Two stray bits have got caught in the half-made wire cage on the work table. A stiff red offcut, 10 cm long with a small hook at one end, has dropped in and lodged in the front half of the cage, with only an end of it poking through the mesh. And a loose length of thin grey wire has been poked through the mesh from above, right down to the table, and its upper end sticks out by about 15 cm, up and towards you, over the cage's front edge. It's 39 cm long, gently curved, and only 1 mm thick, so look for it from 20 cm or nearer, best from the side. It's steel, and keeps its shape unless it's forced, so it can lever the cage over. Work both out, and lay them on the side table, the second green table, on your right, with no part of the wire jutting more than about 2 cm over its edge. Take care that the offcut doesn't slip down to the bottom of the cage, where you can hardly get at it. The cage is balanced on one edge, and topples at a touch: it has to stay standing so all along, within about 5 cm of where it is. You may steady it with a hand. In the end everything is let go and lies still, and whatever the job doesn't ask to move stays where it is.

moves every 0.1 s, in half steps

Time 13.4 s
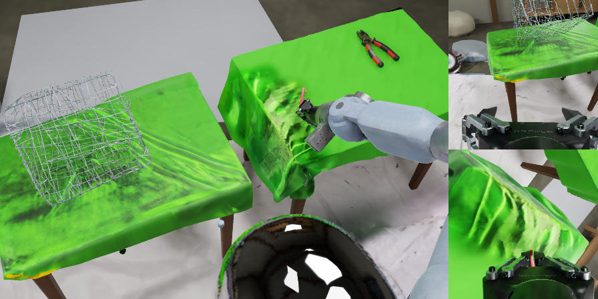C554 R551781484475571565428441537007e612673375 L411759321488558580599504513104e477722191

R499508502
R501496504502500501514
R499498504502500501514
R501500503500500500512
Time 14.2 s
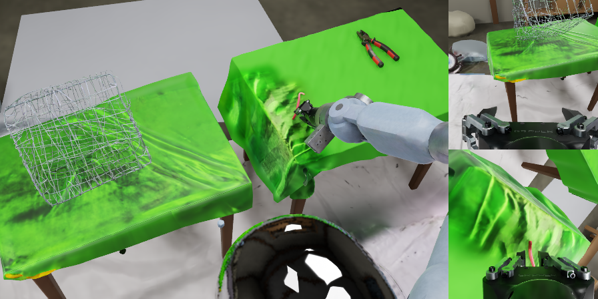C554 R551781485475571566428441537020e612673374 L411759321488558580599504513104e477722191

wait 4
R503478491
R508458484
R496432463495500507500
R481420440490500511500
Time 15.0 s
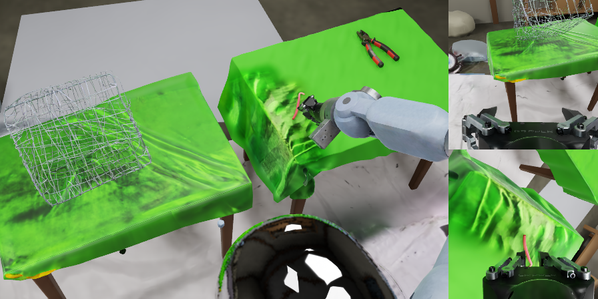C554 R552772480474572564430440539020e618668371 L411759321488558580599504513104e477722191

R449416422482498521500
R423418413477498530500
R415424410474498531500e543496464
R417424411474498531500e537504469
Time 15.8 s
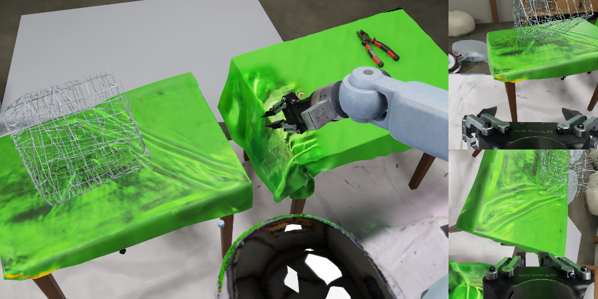C554 R524743448444573538456434561020e631664359 L411759321488558580599504513104e477722191

R413440416472498530500
R408440418474500531500
R406450419471500532500e499522504
R400456417471498532500e492528510
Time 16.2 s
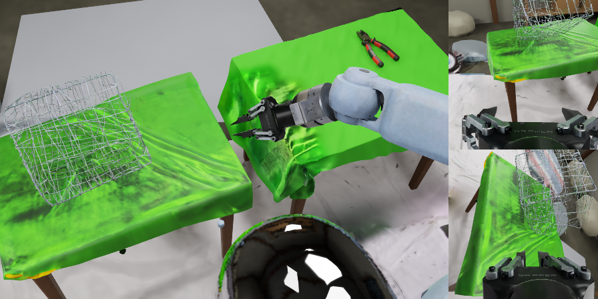C554 R503730429425563522473441576020e631666360 L411759321488558580599504513104e477722191

R394466422471498532506
R387470423471498534506
R386478427469498533508
R386484432470498532505
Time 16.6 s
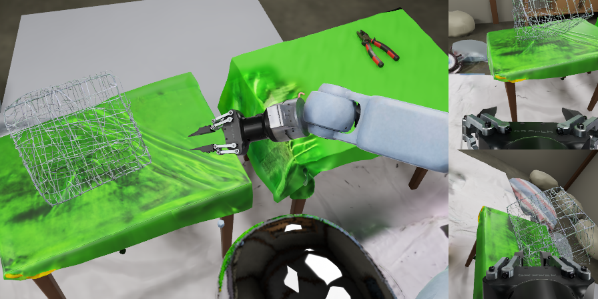C554 R480723415412546510486453587027e625671365 L411759321488558580599504513104e477722191

R394486439473498528505e459548532
R404488442475498527500e458554528
R430492458480500520500
R449496469486500514500
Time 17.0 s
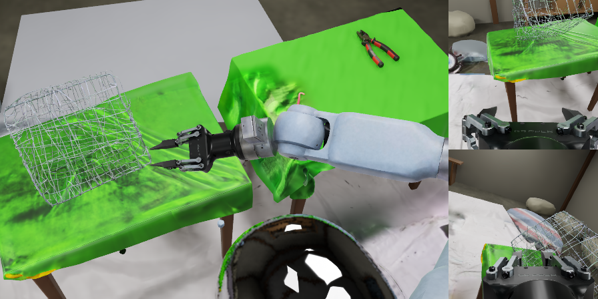C554 R462720405405531504493466594031e618678370 L411759321488558580599504513104e477722191

R477496487494500506500
R492502493
hold
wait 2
R485506499
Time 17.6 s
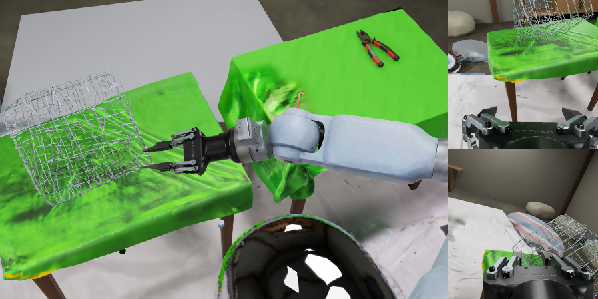C554 R460720404405530503493468594031e615680371 L411759321488558580599504513104e477722191

R471510498
R456514497500500500496
R451518500
R452520498500502500492
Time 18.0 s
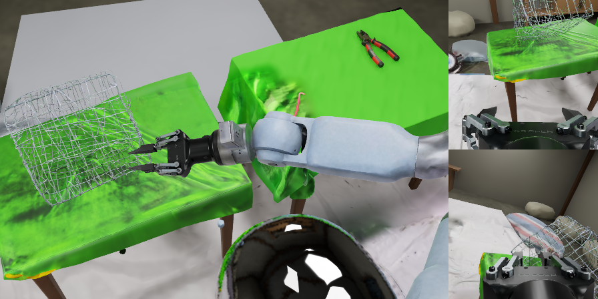C554 R451721404404529504494467594027e609681375 L411759321488558580599504513104e477722191

R458520500500502500494
R466520500501500498492
R470516502501500498495
R482512502e484516503
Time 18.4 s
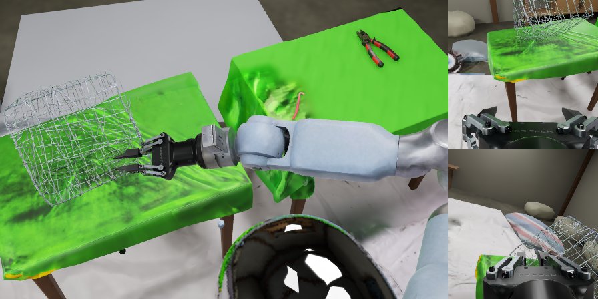C554 R444724404404529504494467594020e603683378 L411759321488558580599504513104e477722191

R496508501e496514499
R502504501498500499480
R500502500500500500480
R502502501500500500489
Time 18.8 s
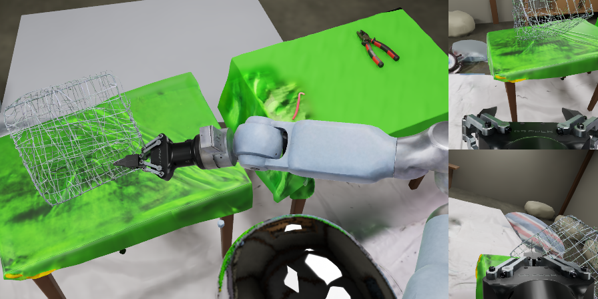C554 R444724404405529504494467594000e602685378 L411759321488558580599504513104e477722191

hold
hold
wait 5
R500482500493500495500
R500466500488498492500
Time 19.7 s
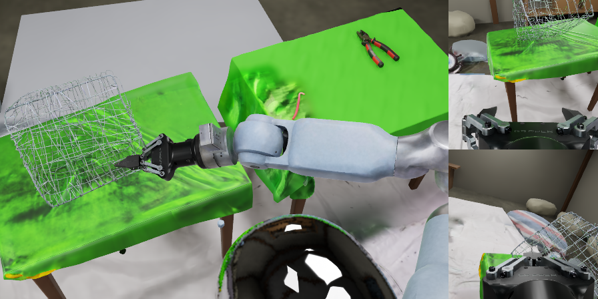C554 R444724404405532502493471595000e602684378 L411759321488558580599504513104e477722191

R499444502489498490500
R502442501487500489500
R503432497488500492500
R505428491488498492500
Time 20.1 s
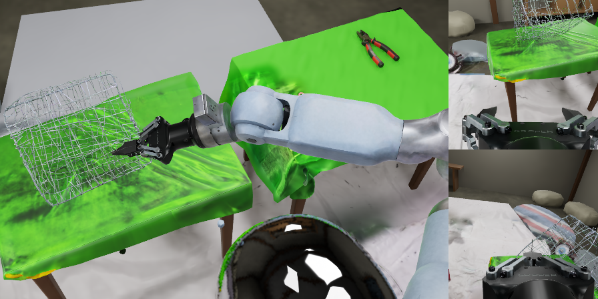C554 R445713403408540498490482598001e602677379 L411759321488558580599504513104e477722191

R507424492488498492500
R506422494490500492500e497472503
R504424499489500490500e490470505
R503422499487500489500
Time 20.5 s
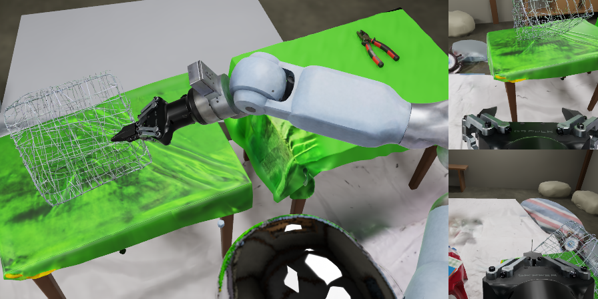C554 R447699402412547494489492599001e601671379 L411759321488558580599504513104e477722191

R506422496492500493500
R510426489495500496500
R519434477e517448489
R526438469e529444483
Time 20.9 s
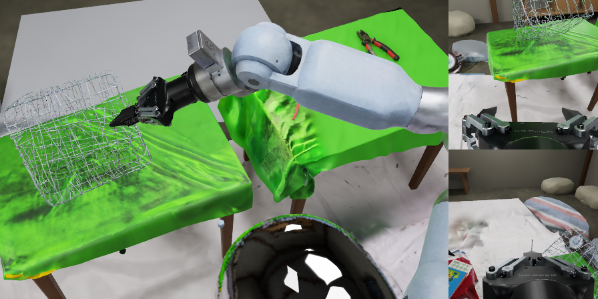C554 R450685399413548492489497599001e602663379 L411759321488558580599504513104e477722191

R530444464
R529448461
R529444461
R529442461e530452475
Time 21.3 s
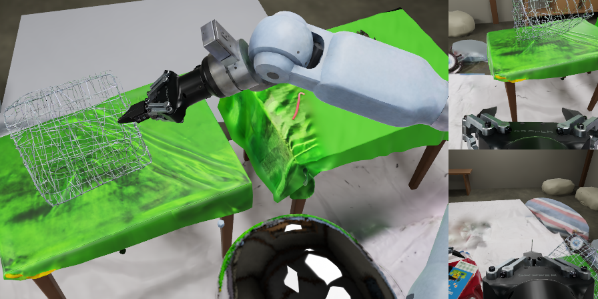C554 R456674392413549491489497599001e608656375 L411759321488558580599504513104e477722191

R525450466e528446474
R522460474
R512482485
R503494492
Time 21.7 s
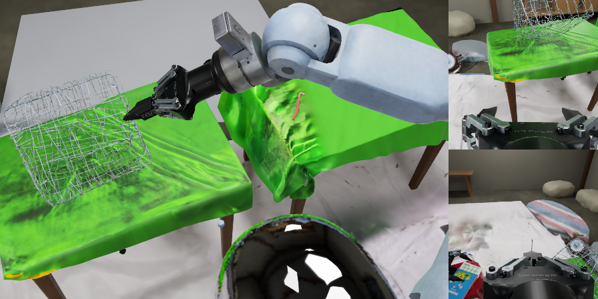C554 R460668388413549492489496599001e612650372 L411759321488558580599504513104e477722191

hold
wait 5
R518498485505502493500
R537494473510504484500
R564484453518506474500
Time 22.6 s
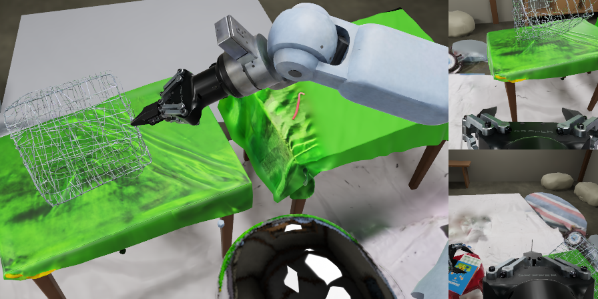C554 R465668383417556495490494599001e615643366 L411759321488558580599504513104e477722191

R584484445523508466500
R602510477529510460500e529332353
R610540512531512456500e513368362
R608564549527512461500
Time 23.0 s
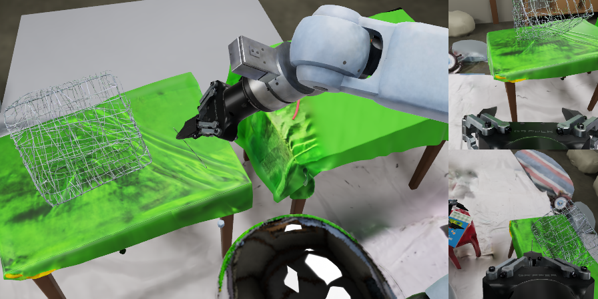C554 R485671381436575513493477597001e619615343 L411759321488558580599504513104e477722191

R596572564523510466500
R585584571518510468500e490470469
R580582573517508470500e480468478
R576584578516508472500
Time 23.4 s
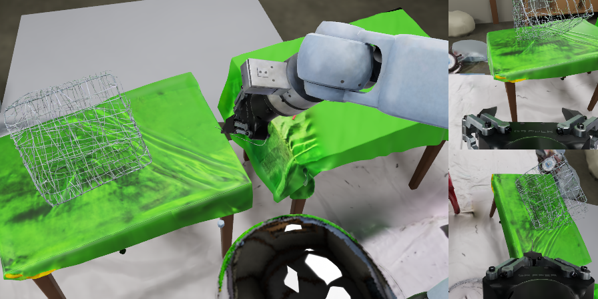C554 R502687396455585529492464593001e617609337 L411759321488558580599504513104e477722191

R573584580516508474500
R570586578513506475500
R569588580513506475500e453474513
R568588582513508475500e440468514
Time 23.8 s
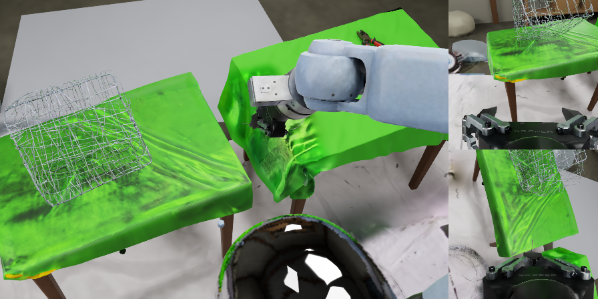C554 R516704413472587540489455589001e611606340 L411759321488558580599504513104e477722191

R573586586516508474500
R571586585513508475500
R570588583513508475500e431496543
R571586585513508475500e420496546
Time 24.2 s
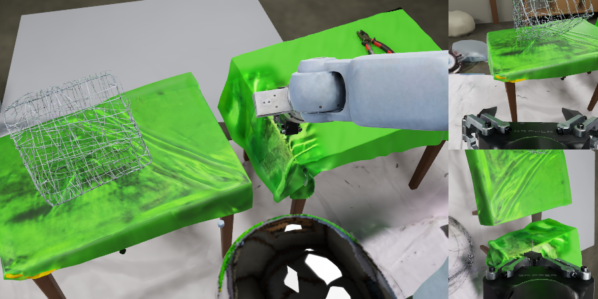C554 R530720430489585551485448584001e599605348 L411759321488558580599504513104e477722191

R572586583513508475500
R573586586515508476500
R572588583514506473500e419532565
R572588583514506473500e409538563
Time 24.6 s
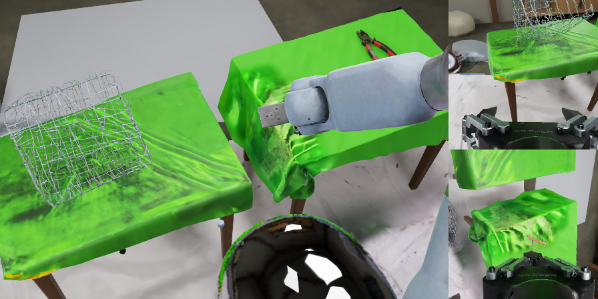C554 R543737448506580560479442579001e584610360 L411759321488558580599504513104e477722191

R571584587516506474500
R571588581514508478500
R568590577513508477500e426580563
R555584565511506483500e422574551
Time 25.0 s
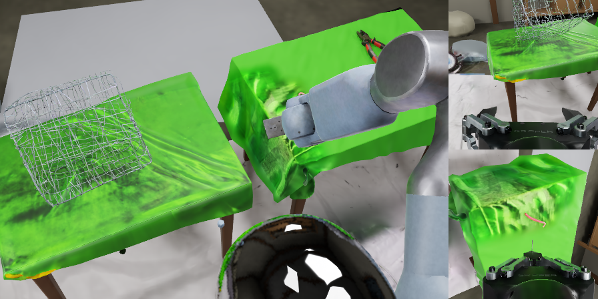C554 R556754463521571567474438574001e571623373 L411759321488558580599504513104e477722191

R542574555509502486500
R537574539506502489500
R530576530503502491500
R520580520e469572527
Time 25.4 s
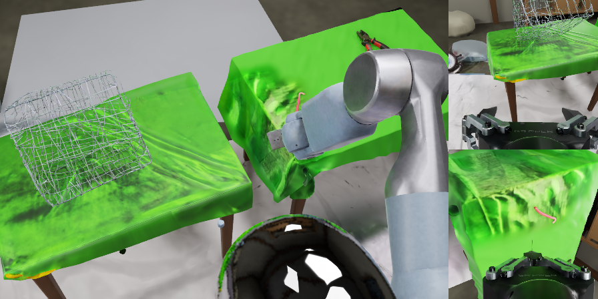C554 R563769470527567569471437572001e564638380 L411759321488558580599504513104e477722191

R514582515e473570522
R511568510
R512556507
R506528506
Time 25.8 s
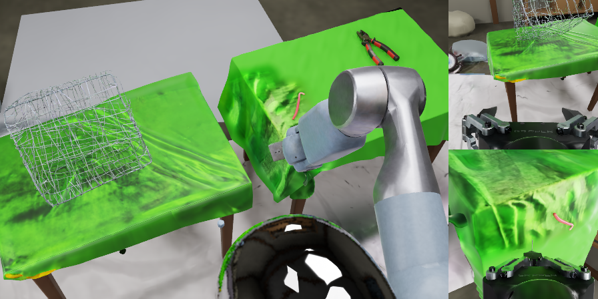C554 R565780472528566569470437572001e560648383 L411759321488558580599504513104e477722191

R501512503
hold
hold
hold
hold
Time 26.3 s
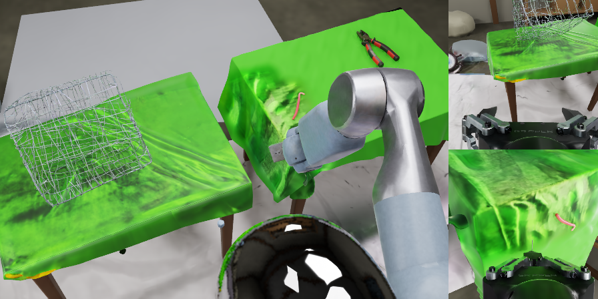C554 R565782472528566569470437572001e560649383 L411759321488558580599504513104e477722191

R500502500499500502514
R500500500499500502514
R502500501500500500512
hold
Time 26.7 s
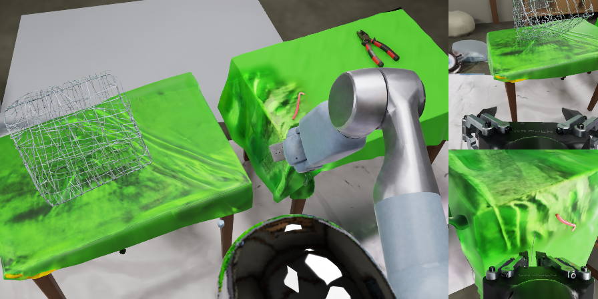C554 R565782472527567569470437572013e561650383 L411759321488558580599504513104e477722191

hold
hold
hold
hold
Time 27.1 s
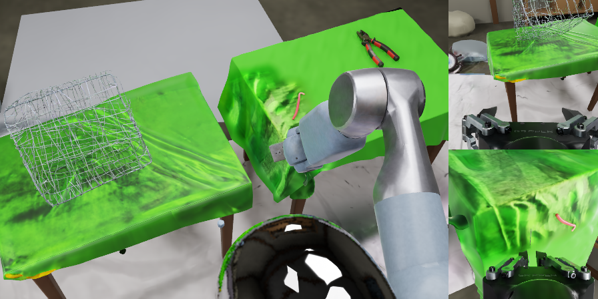C554 R565782472527567569470437572014e561649383 L411759321488558580599504513104e477722191

R496486488
R490472475
R489454454500500500509
R491446437500500500509
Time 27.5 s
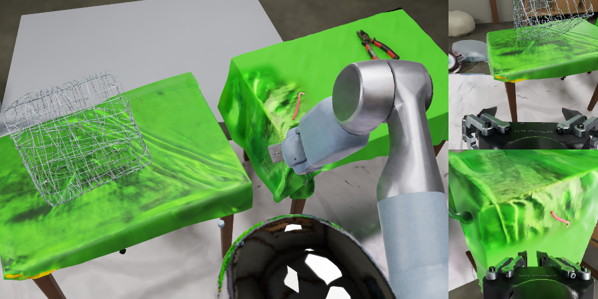C554 R564777468527566570470437571016e561644382 L411759321488558580599504513104e477722191

R518454419499500502510e509430476
R546466406497500501506e520434473
R574476401496500499506
R575482404
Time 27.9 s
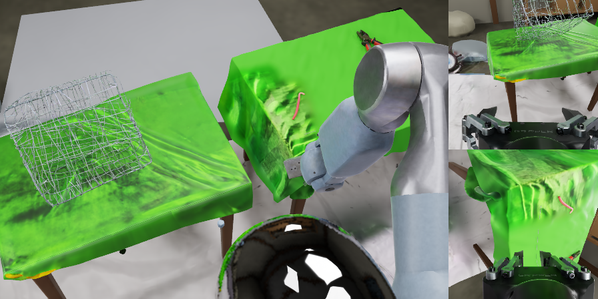C554 R573767450527566570470436571027e567630377 L411759321488558580599504513104e477722191

R571486415
R559488424e519470483
R543490445e505478487
R535494457
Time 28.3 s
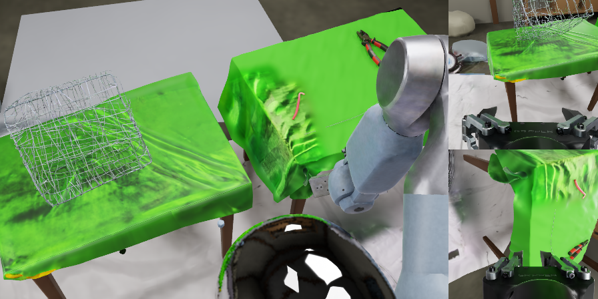C554 R583765438527566570470437571028e572625374 L411759321488558580599504513104e477722191

R516496478
R508500490
hold
hold
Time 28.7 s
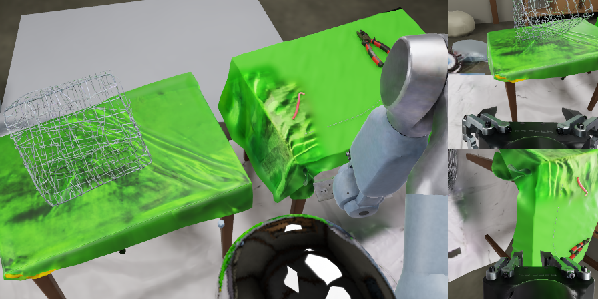C554 R584765436527567570470437572028e572624373 L411759321488558580599504513104e477722191

hold
hold
hold
hold
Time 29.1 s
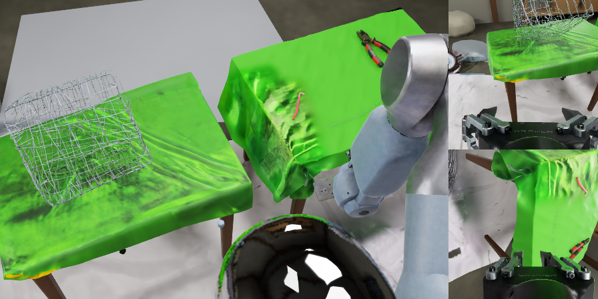C554 R584764436527567570470437572028e572624373 L411759321488558580599504513104e477722191

hold
hold
hold
hold
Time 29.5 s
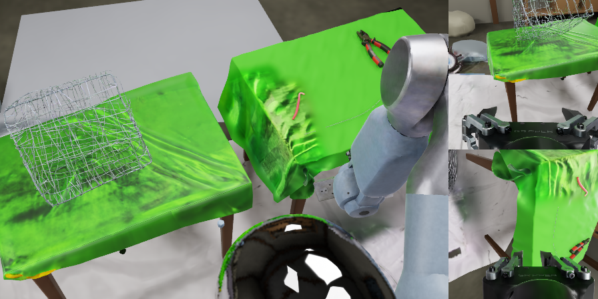C554 R584765436527567570470437572028e572624373 L411759321488558580599504513104e477722191

hold
hold
hold
hold
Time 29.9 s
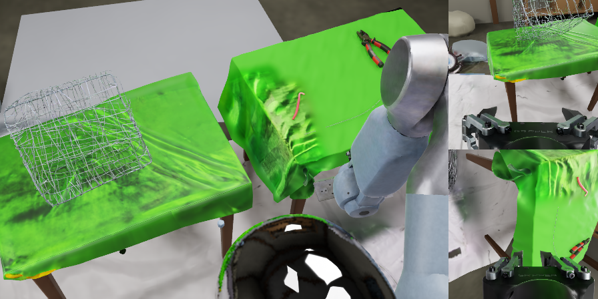C554 R585765436527567570470437572028e572624373 L411759321488558580599504513104e477722191

done
